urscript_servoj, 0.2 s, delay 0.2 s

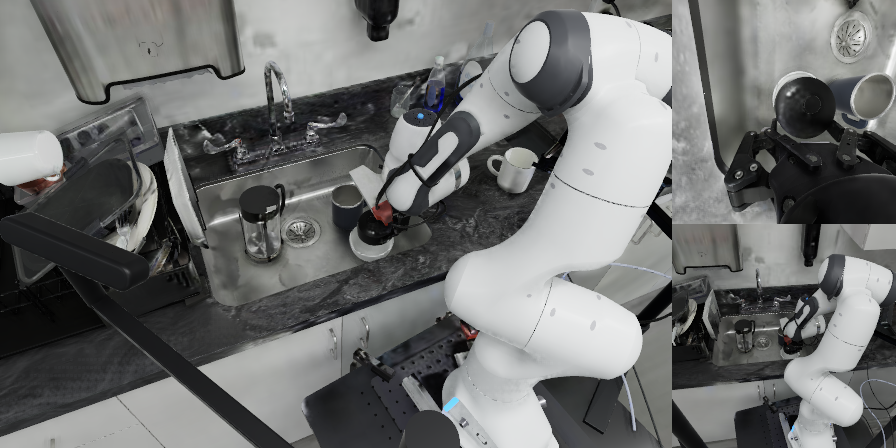R joints -58 23 38 -145 -33 166 103, 461 -85 115, 8 6 -100, 99 -10 7, 85. Camera -153 403 997, 57 -32 -75, -49 -87 0
servoj([-1.0045, 0.4018, 0.6681, -2.5355, -0.5730, 2.8949, 1.7960])
rq_move(8)

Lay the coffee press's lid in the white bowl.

servoj([-0.9933, 0.4199, 0.6612, -2.5153, -0.5823, 2.8865, 1.7985])
rq_move(39)
